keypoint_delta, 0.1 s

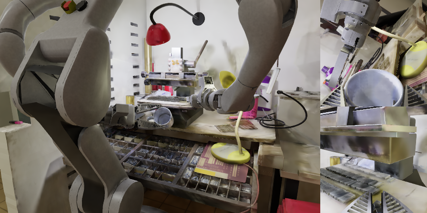R 147 177 1012, -24 15 96, 97 0 24, 13. L -1 236 888, 97 9 23, 5 84 -53, 83. Camera 320, 0 21 98, 100 1 0

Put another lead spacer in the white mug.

R502506501500500500500500500 L500500500498466522502534479
